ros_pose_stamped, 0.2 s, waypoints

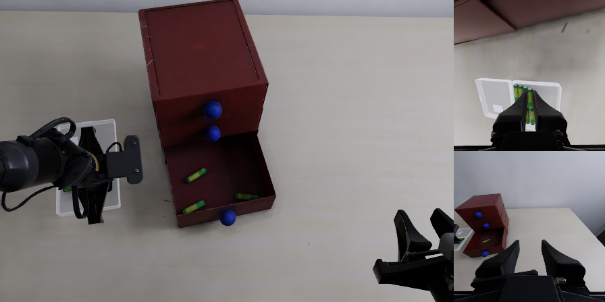R 175 -286 244, 91 8 -41, 8 -100 -2, 41. L 300 179 25, 27 -2 -96, -95 -18 -26, 9. Camera 14 -19 722, 46 -3 -89, 3 -100 5
right_pose: {position: {x: 0.1749, y: -0.2857, z: 0.2440}, orientation: {x: -0.839, y: -0.028, z: -0.542, w: 0.029}}
right_gripper: {position: 0.0411}
left_pose: {position: {x: 0.2998, y: 0.1788, z: 0.0252}, orientation: {x: -0.762, y: 0.634, z: -0.108, w: 0.079}}
left_gripper: {position: 0.0093}

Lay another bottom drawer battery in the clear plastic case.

right_pose: {position: {x: 0.1748, y: -0.2857, z: 0.2440}, orientation: {x: -0.840, y: -0.029, z: -0.542, w: 0.027}}
right_gripper: {position: 0.0420}
left_pose: {position: {x: 0.2998, y: 0.1788, z: 0.0252}, orientation: {x: -0.765, y: 0.630, z: -0.108, w: 0.081}}
left_gripper: {position: 0.0159}
